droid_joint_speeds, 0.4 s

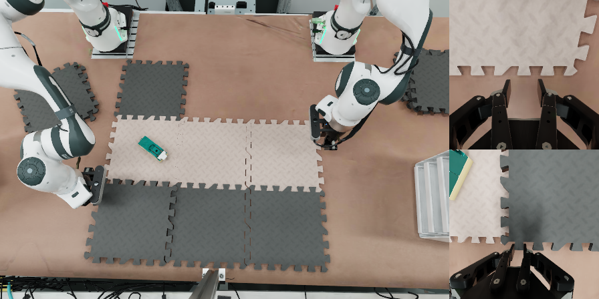R joints -12 49 23 -85 -22 127 -71, 697 -450 44, -5 -1 -100, 100 -4 -5, 25. L joints -11 16 -2 -136 3 152 76, 500 407 73, 1 2 -100, -100 1 -1, 42. Camera 872 45 1041, -32 -2 -95, -2 100 -1

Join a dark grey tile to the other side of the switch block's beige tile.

[0.03, 0.03, -0.02, 0.04, -0.01, -0.02, 0.03, 1.00, 0.00, 0.00, 0.00, 0.00, 0.00, 0.00, 0.00, 0.52]
